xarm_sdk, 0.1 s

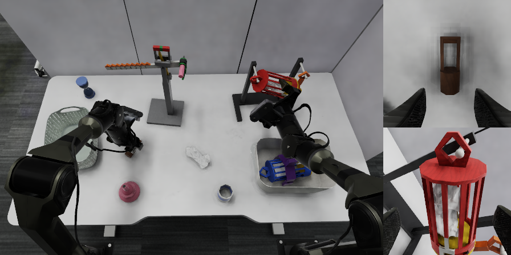R 450 -243 202, 95 5 -32, 31 -41 86, 93. L 341 229 65, -1 0 -100, -47 -88 0, 47. Camera -1 11 857, 46 0 -89, -1 -100 0
right.set_servo_cartesian([450.5, -243.5, 201.7, 110.2, -23.5, 84.5])
right.set_gripper_position(790)
left.set_servo_cartesian([340.9, 228.6, 65.2, 179.9, 0.4, -28.1])
left.set_gripper_position(398)

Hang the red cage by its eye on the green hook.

right.set_servo_cartesian([478.2, -240.6, 201.2, 108.5, -23.6, 85.6])
right.set_gripper_position(800)
left.set_gripper_position(409)
